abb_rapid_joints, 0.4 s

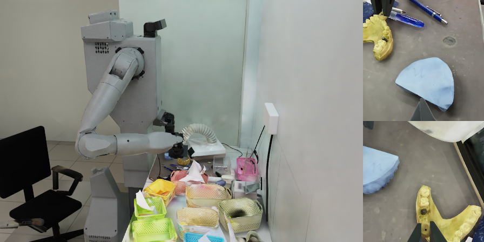R joints 25 -43 14 122 11 -15 63, 264 -127 54, -3 70 -71, 100 4 0, 7. L joints -41 10 -11 -123 -30 4 65, 196 -7 48, 13 -84 -52, -99 -15 0, 0. Camera 461 -1812 883, -10 93 -34, 99 11 0
T_ROB_R: MoveAbsJ [25.3,-42.7,14.4,121.7,11.1,-14.5,63.4], vmax, fine, tool0;
T_ROB_R: g_MoveTo 7.1;
T_ROB_L: MoveAbsJ [-41.1,9.8,-11.3,-123.3,-29.5,4.3,65.3], vmax, fine, tool0;
T_ROB_L: g_MoveTo 0.0;

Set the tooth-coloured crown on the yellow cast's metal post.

T_ROB_R: g_MoveTo 4.3;
T_ROB_L: MoveAbsJ [-41.6,9.7,-12.4,-122.0,-31.0,-5.3,56.6], vmax, fine, tool0;
